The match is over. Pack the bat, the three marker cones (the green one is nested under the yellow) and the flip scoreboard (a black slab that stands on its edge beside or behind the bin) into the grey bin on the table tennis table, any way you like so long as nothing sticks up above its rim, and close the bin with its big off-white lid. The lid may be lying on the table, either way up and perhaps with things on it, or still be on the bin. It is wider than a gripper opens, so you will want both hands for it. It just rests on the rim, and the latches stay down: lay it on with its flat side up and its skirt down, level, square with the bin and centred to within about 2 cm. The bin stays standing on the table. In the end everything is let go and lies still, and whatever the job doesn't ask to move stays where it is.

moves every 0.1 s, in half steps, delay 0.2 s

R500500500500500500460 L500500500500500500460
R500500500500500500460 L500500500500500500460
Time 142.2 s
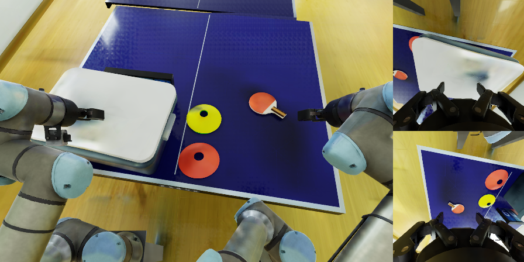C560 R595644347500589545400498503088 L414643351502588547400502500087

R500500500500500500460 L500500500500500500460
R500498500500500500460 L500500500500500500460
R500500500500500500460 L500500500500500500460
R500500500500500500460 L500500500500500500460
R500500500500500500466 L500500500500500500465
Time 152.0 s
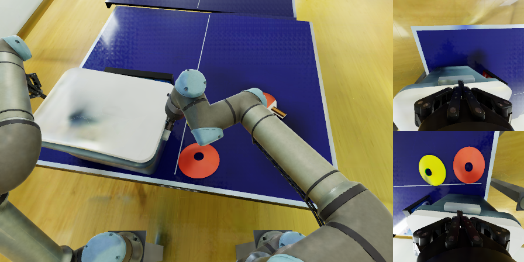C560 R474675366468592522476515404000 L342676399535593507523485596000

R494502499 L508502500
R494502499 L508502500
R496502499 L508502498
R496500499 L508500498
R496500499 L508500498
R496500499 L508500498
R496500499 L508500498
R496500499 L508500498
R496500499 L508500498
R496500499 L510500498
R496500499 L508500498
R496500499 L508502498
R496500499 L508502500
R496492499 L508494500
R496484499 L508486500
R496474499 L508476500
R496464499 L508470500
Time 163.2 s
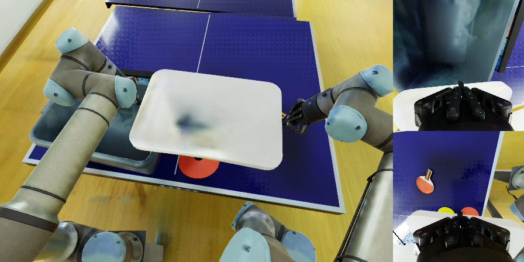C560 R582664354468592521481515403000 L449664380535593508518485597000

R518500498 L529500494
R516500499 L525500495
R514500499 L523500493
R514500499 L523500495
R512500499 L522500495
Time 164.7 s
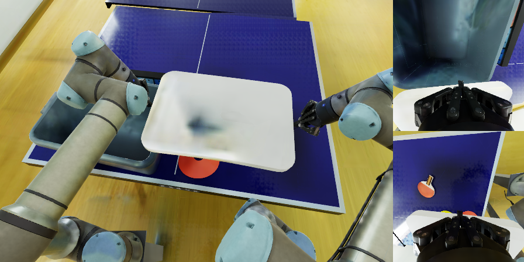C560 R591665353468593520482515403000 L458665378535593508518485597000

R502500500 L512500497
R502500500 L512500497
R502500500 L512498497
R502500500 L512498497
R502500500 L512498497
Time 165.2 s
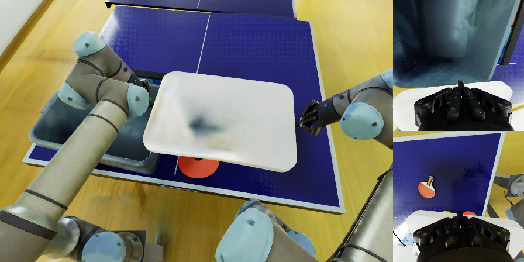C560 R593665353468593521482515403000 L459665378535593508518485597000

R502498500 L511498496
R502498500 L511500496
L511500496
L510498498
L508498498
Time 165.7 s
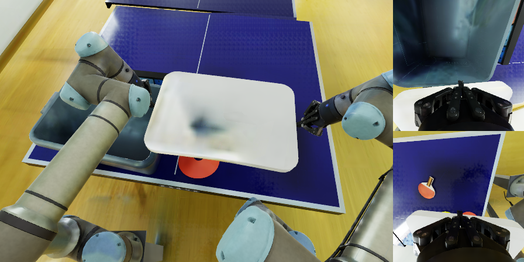C560 R594665353468593520482515403000 L460665377535593508518485597000

L506498499
L506498499
L506498499
L506498499
L506498499
L506498499
L506498499
L506498499
L506498499
L506498499
L506498499
R506502499 L516498497
R514502499 L523500495502500498500
R524504499 L533502493
R526504498 L535504492
R530506496 L539504492
R526504497 L535504491
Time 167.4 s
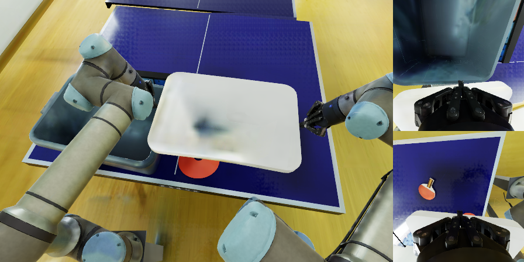C560 R598666353468593520482515403000 L464666377535593508518484597000

R526504497 L535504491
R526504497 L535504492500498498500
R528506496500498500500 L539506492
R528508496 L537506492
R528508498 L537506490
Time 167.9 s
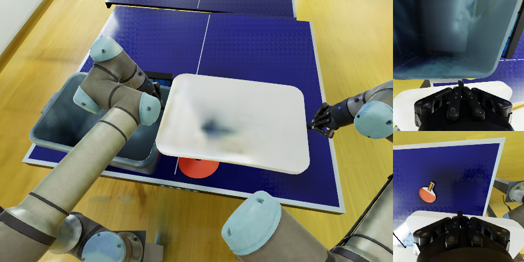C560 R605667352468593520482515403000 L471667376535593509517485597000

R528506498 L539506492
R530506498 L539508492
R522504497 L531506493
R522506497 L531506491
R522506497 L531506491
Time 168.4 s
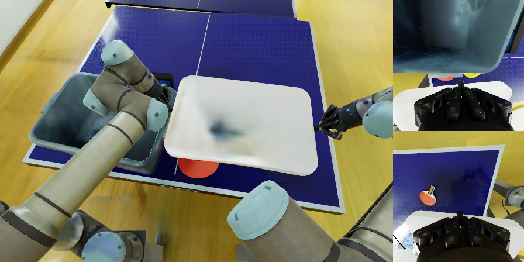C560 R612669351468593520483515403000 L478669374535593509517485597000

R528510498 L539508492
R528510498500498502500 L537510492
R528510498 L539510492
R528508496 L537510490
R528508496 L537508492
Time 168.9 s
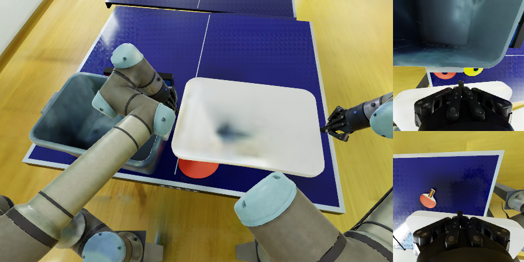C560 R618671350468593520483515403000 L484671373535593509517485597000

R522508497 L531508491
R520510498 L531508493
R522510497 L531510491
R526512497 L535512492500498498500
R526512498 L537512490
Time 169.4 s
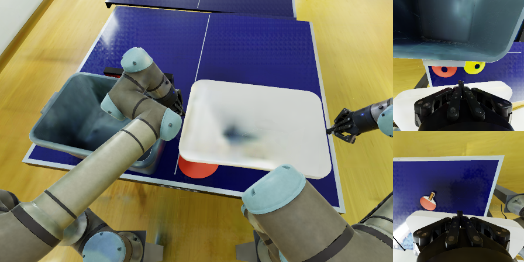C560 R624673349468593520483515403000 L490673372535593509517485597000

R526514498 L537514492
R528514498 L537512490
R526514497500498500500 L537512490
R520510498 L529508492
R518510498 L529512492
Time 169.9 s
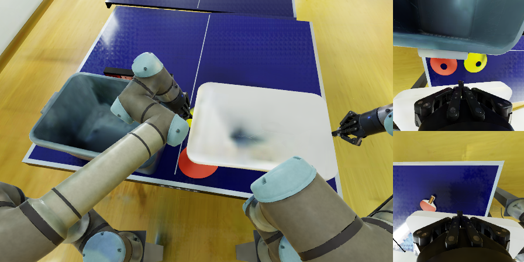C560 R631676349468593520483515403000 L497676370536593509515485598000

R520512498 L529514492
R526516497 L535516491
R524518497 L535516492
R524518497 L535516492
R524518499 L533516491
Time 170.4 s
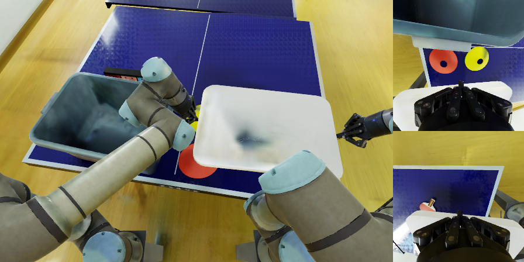C560 R637679348468593520484515402000 L503679369536593509515485598000

R524518497 L535514491
R518514498 L529512492
R518514498500498502500 L527514492
R518516498 L527516492
R522520497 L531520491
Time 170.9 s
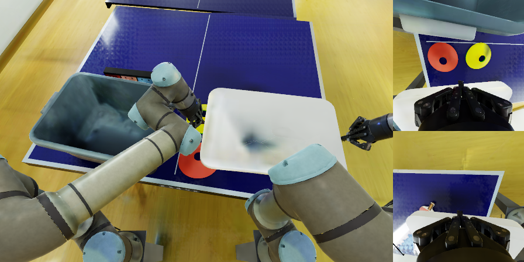C560 R642683347468593520484515402000 L508682368535593509515485598000

R522520497 L531520491502498498500
R522522497 L531520491
R522522497 L531520491
R522522497 L531520491
R516518499 L525516491
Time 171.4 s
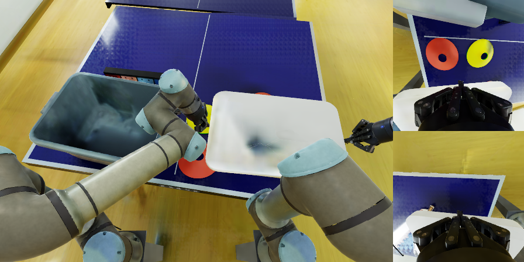C560 R648687347468593520485516402000 L514687367536593510514484598000

R514520497 L525516493
R514522497 L523518493
R516526497498498502500 L527524492
R516526499 L527524490
R518526498 L527524492
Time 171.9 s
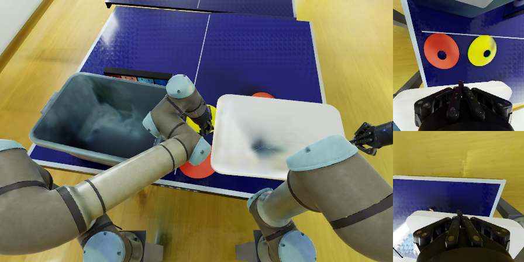C560 R653692346468593520485515402000 L519692366536593510514484598000

R518526498 L529522492
R518526498 L527522492
R512522497 L523518491
R510524498 L521518491
R510526498 L521522493
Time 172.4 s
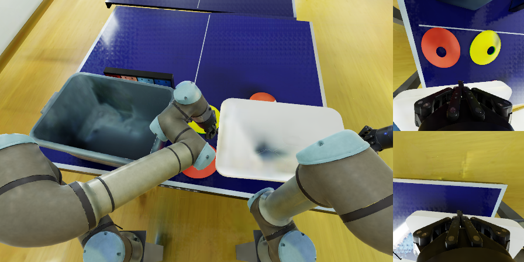C560 R658697346467593519485515402000 L523697365536593510514484598000

R512530497500498500500 L523526493
R512530497 L523526493
R510530498 L521526491500498498500
R510530500 L523526491
R510530498 L523526491
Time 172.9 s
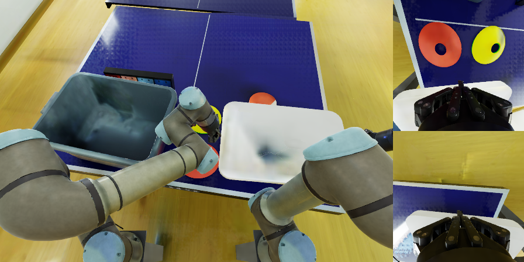C560 R661703345468593519486515402000 L527703364536593510514484598000

R508524498 L519520494
R506526499 L517522492
R506528499 L517524492
R508534498 L519528492
R506534499 L517528494
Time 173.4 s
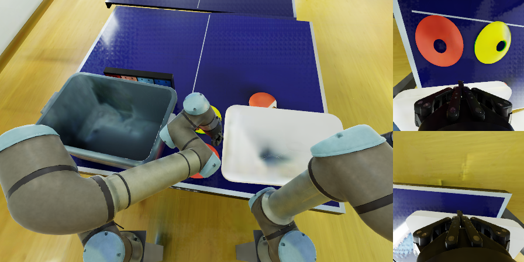C560 R665709345468593519486515402000 L530709363536593510513484598000

R506534499 L517528494
R506532499 L517528492
R507532496 L519528492
R504526499 L515522493
R502528498500498502500 L513522493
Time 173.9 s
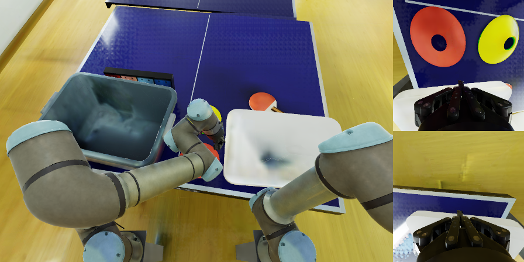C560 R667716345468593519486515402000 L533716362536593510513484598000

R500530500 L513524493
R502534500 L513530493
R502534500 L515530495
R502534498 L513528493
R502536498 L513528493
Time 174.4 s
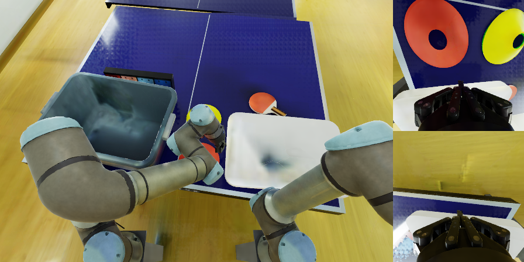C560 R669722345468593519487515402000 L534722362536593510513484598000

R500534500 L513528493
R500528500 L513524495500498498500
R498524500 L509520494
R496524499 L507518494
R494524499 L507518494
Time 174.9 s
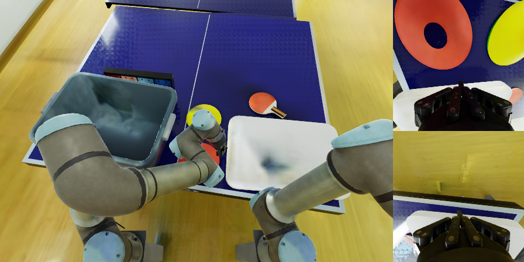C560 R671729344468593519487515402000 L536729361536593511512484598000

R496522499 L507518496
R496520499 L507514496
R494520499 L505512497
R494518499 L505512497
R494516499 L505510497
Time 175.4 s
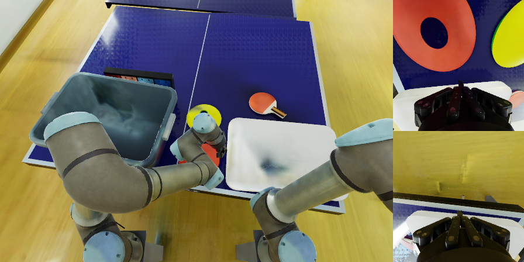C560 R671733344468593519487515402000 L536733361536593511512484598000

R496514501 L505510497
R496512499 L505506497
R496512499 L505506497
R496510499 L505506497
R494510501 L505506497
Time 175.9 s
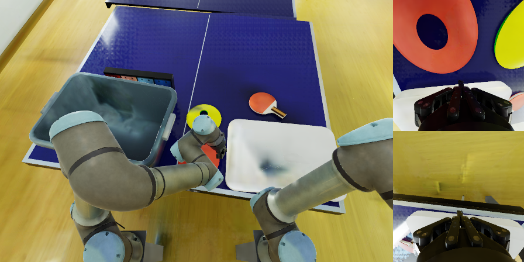C560 R671736344468593519487515402000 L536736361536593511512484598000

R494508501 L505506495
R494508501 L505504495
R496508499 L505504495
R496508499 L505502497
R496508499 L505502497
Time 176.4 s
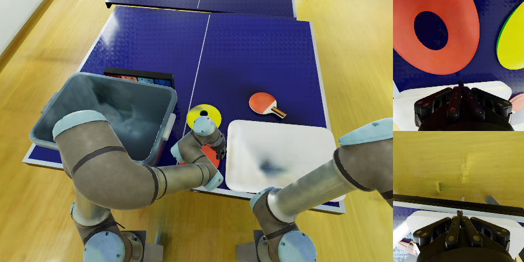C560 R671737344468593519487515402000 L536737361536593511512484598000

R496508501 L505502497
R496508501 L505504497
R494508501 L505504497
R494506499 L505504497
R494508499 L503502497
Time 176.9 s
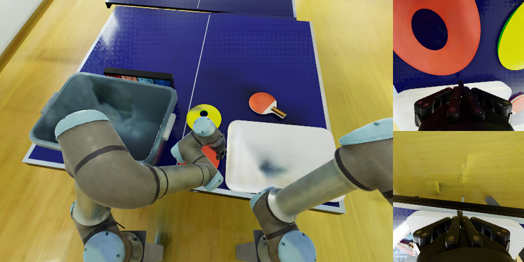C560 R671739344468593519487515402000 L536739361536593511512484598000

R494508499 L505502497
R496506501 L505500497
R496504501 L505500497
R494502499 L505498497
R494502499 L503498497
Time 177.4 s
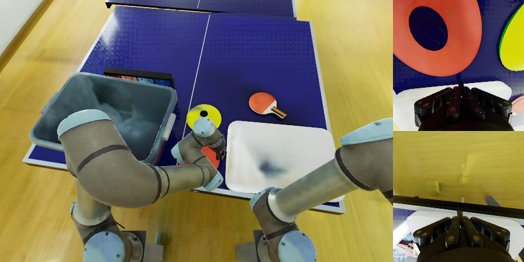C560 R671739344468593519487515402000 L536739361536593511512484598000

R494502499 L503498497
R494502499 L505496497
R494502499 L505496497
R494502499 L505496497
R494502499 L505498497
R494502499 L505498497
R494502499 L505496497
R494502499 L505496497
R494502499 L505496497
R494502499 L505496497
R500500500 L500496498
R504498499 L496494499
R508496498 L492494500
R512496497 L490496500
R512496497 L489498498
R508498498 L494498499
R510488500 L490486500
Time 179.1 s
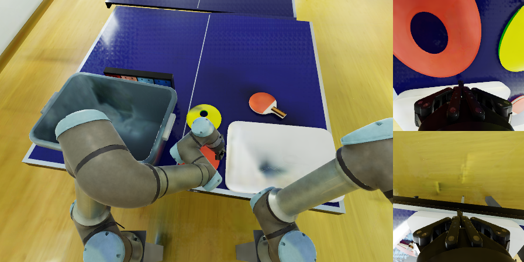C560 R672739344467593519487515402000 L535739361536593511512484598000

R512478499 L488476501
R514476499 L488474501
R508486498 L494486499
R504496499 L498496498
hold
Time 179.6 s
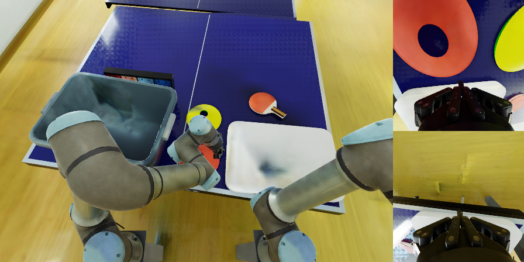C560 R674736344467592519487515402000 L533736361536593511512484598000

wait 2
L500498508498500502500
L499494535497496507500
L499484572495490513500
L491476602494484520500
L482466616492482522500
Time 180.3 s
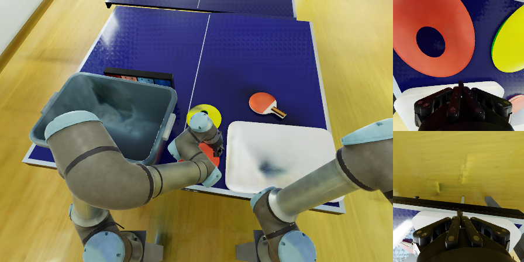C560 R675736344467593519487515402000 L533734366533594510510486599000

L472462616491482522500
L465460606490484521500
L465464585492488518500
L475474554496492511500
L487488525497496505500
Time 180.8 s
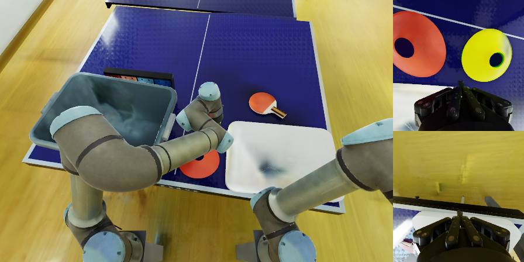C560 R675736344467593519487515402000 L527726390516599506499494600000

L497498507
hold
hold
hold
L485504526499494506500
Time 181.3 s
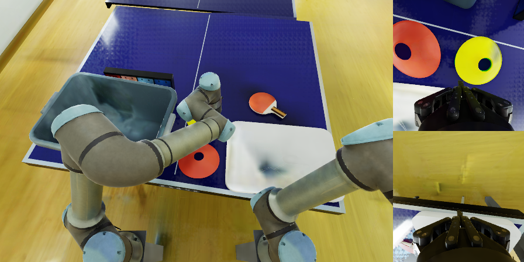C560 R675736344467593519487515402000 L525724394514599505498495600000

L450504580493484516500
L413504627489472525500
L413502617489474523500
L449504560492486512500
L485502516
hold
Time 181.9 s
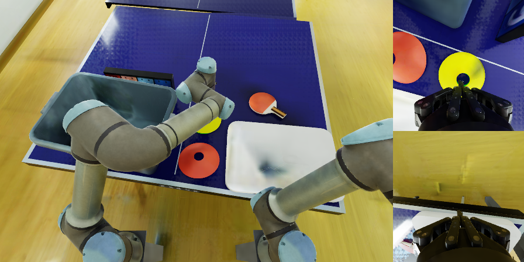C560 R675736344467593519487515402000 L512725413500600500483500599000

hold
hold
L498528502
L498578502
L498600500
L500568498
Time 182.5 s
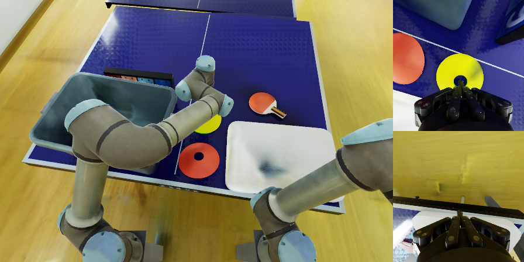C560 R675736344467593519487515402000 L512729413500600500484500599000

L500522498
hold
hold
hold
L500500500500500500540
L500500500500500500540
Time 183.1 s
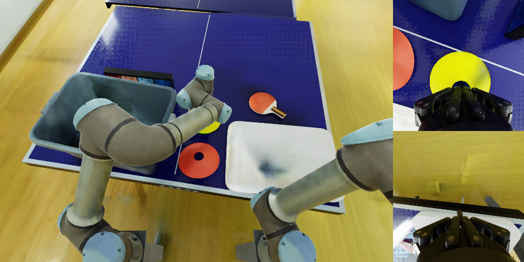C560 R675736344467593519487515402000 L512738413500600500484500599000

L500500500500500500540
L500500500500500500540
L500500500500500500540
L500500500500500500540
L503454503502502498540
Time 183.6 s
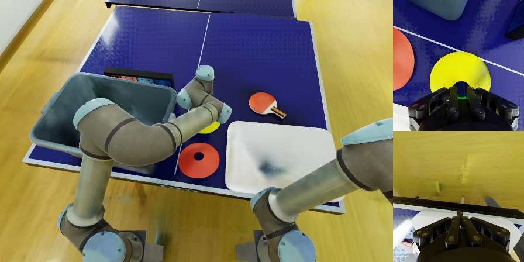C560 R675736344467593519487515402000 L512738413500600500484500599019

L506342509506506491540
L501200504512514479540
L496258501511510483540
L479234478510514481540
L465242459511512483540
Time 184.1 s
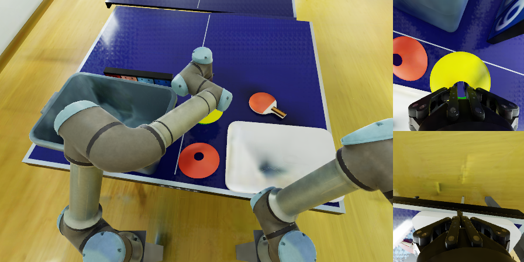C560 R675736344467593519487515402000 L512699414510599505489496599019

L469270462511512485540
L475368471507506492540
L491456488502502498540
L494462491502502498540
L500496500502500500540
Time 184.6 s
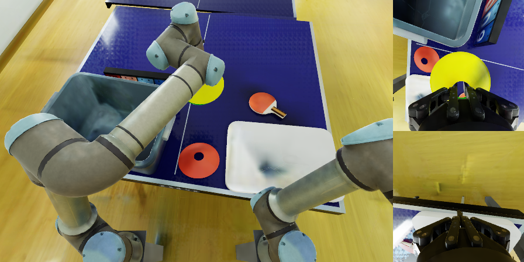C560 R675736344467593519487515402000 L506662407518598509495492600019

L500498500500500500540
L500498500500500500540
L500496498500500498540
L500498500500500500540
L470502504500496500540
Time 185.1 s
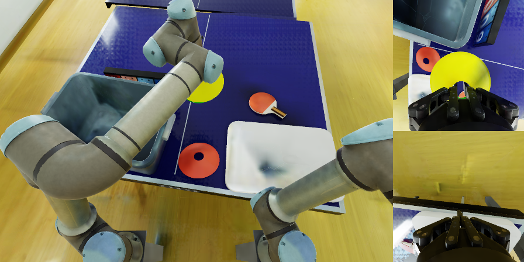C560 R675736344467593519487515402000 L506662407518598509495492600019

L392508511501484504540
L281520510499466506540
L185530490500450510540
L274522485499464506540
L255530454500460508540
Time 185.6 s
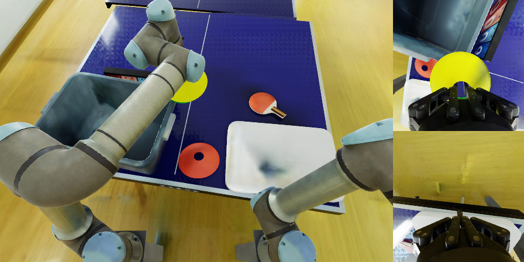C560 R675736344467593519487515402000 L474665408513599511479491597019

L227540417498452509540
L252538422498456509540
L284538401497460507540
L302542387495460507540
L324538395497464505540
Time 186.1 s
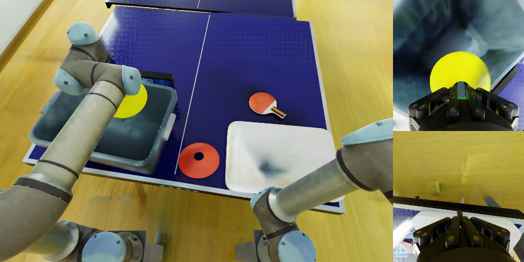C560 R675736344467593519487515402000 L423672394503599513451490587019

L382528415499474504540
L428522442498484502540
L438518448498486502540
L485504489500496500540
L500500500500500500540
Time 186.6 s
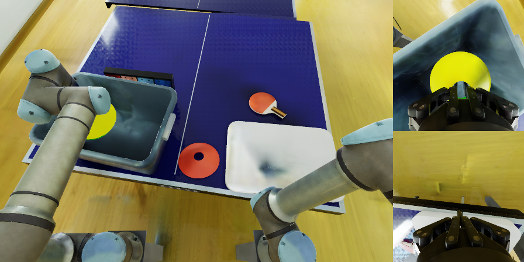C560 R675736344467593519487515402000 L392679374497599510433490574019

L500500500500500500540
L500500500500500500540
L500500500500500500540
L498524509498500500540
L487588527496498499540
L473672545491494498540
L462738543487492495540
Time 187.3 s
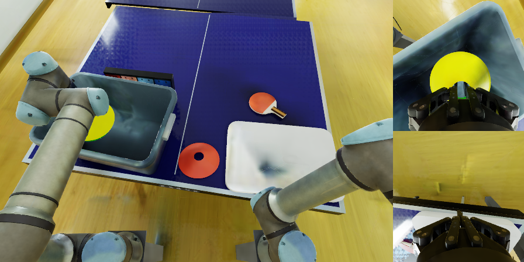C560 R675736344467593519487515402000 L392684376496599510433490574019

L460756523487490495540
L465730499487492495540
L477658487491494496540
L490574490495498497540
L497520495500500500540
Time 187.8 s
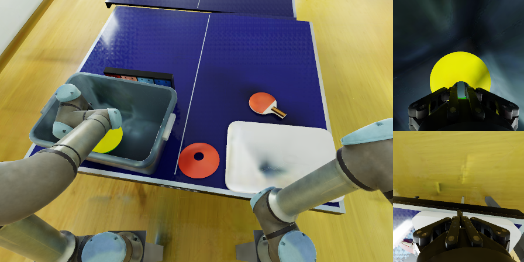C560 R675736344467593519487515402000 L384734380500600500428500570019

L500502498500500500540
L500502498500500500540
L500500502500500500540
L498498502500500500540
L498498500500500500496
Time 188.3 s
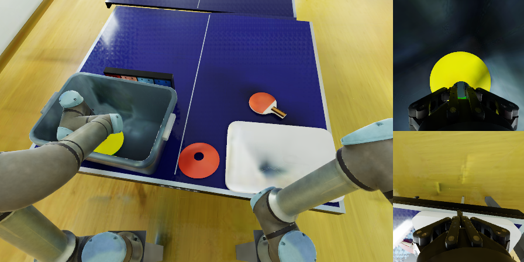C560 R675736344467593519487515402000 L384736380500600500428500570019

hold
hold
hold
hold
hold
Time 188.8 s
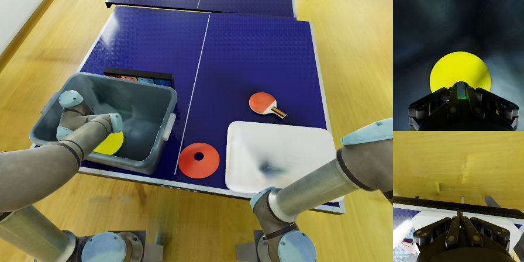C560 R675736344467593519487515402000 L383736380500600500428500570015

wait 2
L501486504
L498452511502500502500
L496398517505500503500
L493344516509500502500
L493300506511500502500
